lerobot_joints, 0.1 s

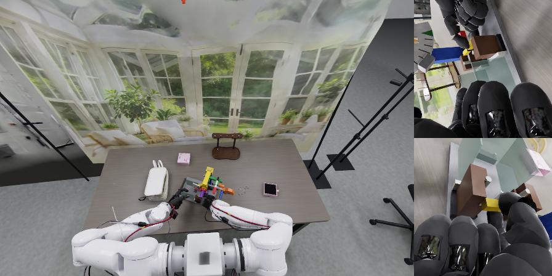R joints -59 -56 11 -100 104 -10 -54, 422 3 65, 83 56 0, 0 -1 100, 7, tips -9 -142 202, -1 -148 191, -10 -118 108, 4 -116 106, 15 -113 97. L joints 55 -22 -5 -116 -50 5 27, 369 97 141, 17 -99 -3, 70 14 -70, 73, tips -47 115 200, -28 198 196, -8 128 111, 4 125 96, 20 119 86. Camera -103 -8 1268, 65 -3 -76, -5 -100 -1
{"right_j1.pos": -59.0, "right_j2.pos": -55.9, "right_j3.pos": 11.0, "right_j4.pos": -100.3, "right_j5.pos": 103.5, "right_j6.pos": -10.4, "right_j7.pos": -53.7, "right_grip.pos": 7, "right_thumb_x.pos": -9.1, "right_thumb_y.pos": -142.1, "right_thumb_z.pos": 201.6, "right_index_x.pos": -0.8, "right_index_y.pos": -148.4, "right_index_z.pos": 191.3, "right_middle_x.pos": -9.8, "right_middle_y.pos": -117.6, "right_middle_z.pos": 108.0, "right_ring_x.pos": 4.2, "right_ring_y.pos": -115.6, "right_ring_z.pos": 106.4, "right_little_x.pos": 15.3, "right_little_y.pos": -112.7, "right_little_z.pos": 96.7, "left_j1.pos": 55.4, "left_j2.pos": -21.9, "left_j3.pos": -5.4, "left_j4.pos": -116.3, "left_j5.pos": -49.9, "left_j6.pos": 5.2, "left_j7.pos": 26.7, "left_grip.pos": 78, "left_thumb_x.pos": -46.7, "left_thumb_y.pos": 115.3, "left_thumb_z.pos": 199.9, "left_index_x.pos": -27.5, "left_index_y.pos": 197.7, "left_index_z.pos": 196.2, "left_middle_x.pos": -7.9, "left_middle_y.pos": 128.4, "left_middle_z.pos": 111.3, "left_ring_x.pos": 4.3, "left_ring_y.pos": 124.9, "left_ring_z.pos": 96.3, "left_little_x.pos": 20.3, "left_little_y.pos": 118.7, "left_little_z.pos": 86.2}

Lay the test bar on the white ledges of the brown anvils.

{"right_j1.pos": -59.2, "right_j2.pos": -55.1, "right_j3.pos": 11.0, "right_j4.pos": -101.0, "right_j5.pos": 103.5, "right_j6.pos": -10.4, "right_j7.pos": -53.5, "right_grip.pos": 0, "right_thumb_x.pos": -9.1, "right_thumb_y.pos": -142.1, "right_thumb_z.pos": 201.6, "right_index_x.pos": -0.8, "right_index_y.pos": -148.5, "right_index_z.pos": 191.4, "right_middle_x.pos": -9.7, "right_middle_y.pos": -117.6, "right_middle_z.pos": 108.1, "right_ring_x.pos": 4.2, "right_ring_y.pos": -115.5, "right_ring_z.pos": 106.5, "right_little_x.pos": 15.1, "right_little_y.pos": -112.8, "right_little_z.pos": 96.4, "left_j1.pos": 55.4, "left_j2.pos": -21.9, "left_j3.pos": -5.4, "left_j4.pos": -116.3, "left_j5.pos": -49.9, "left_j6.pos": 5.2, "left_j7.pos": 26.7, "left_grip.pos": 81, "left_thumb_x.pos": -46.6, "left_thumb_y.pos": 115.3, "left_thumb_z.pos": 199.9, "left_index_x.pos": -27.5, "left_index_y.pos": 197.7, "left_index_z.pos": 196.2, "left_middle_x.pos": -8.0, "left_middle_y.pos": 128.5, "left_middle_z.pos": 111.1, "left_ring_x.pos": 4.3, "left_ring_y.pos": 124.9, "left_ring_z.pos": 96.3, "left_little_x.pos": 20.3, "left_little_y.pos": 118.7, "left_little_z.pos": 86.2}
